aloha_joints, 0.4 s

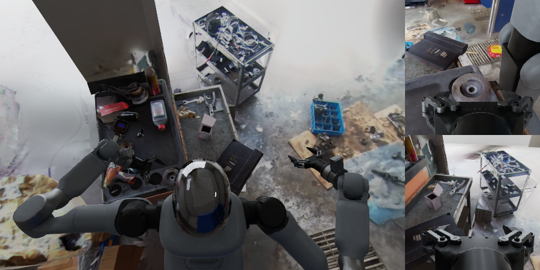R joints -143 47 110 121 54 -31 -49, 304 -460 168, 74 32 -59, 38 -92 -2, 102. L joints 125 -3 -65 -115 -42 -1 68, 247 190 59, -18 -76 -63, -98 18 7, 102. Camera -127 -1 1198, 46 -1 -89, -3 -100 -1
[2.175, -0.060, -1.137, -2.007, -0.729, -0.013, 1.194, 1.00, -2.491, 0.814, 1.919, 2.104, 0.951, -0.546, -0.852, 1.00]

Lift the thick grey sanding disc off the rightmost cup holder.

[2.247, 0.058, -1.057, -1.987, -0.751, -0.099, 1.033, 1.00, -2.491, 0.814, 1.919, 2.104, 0.951, -0.546, -0.852, 1.00]
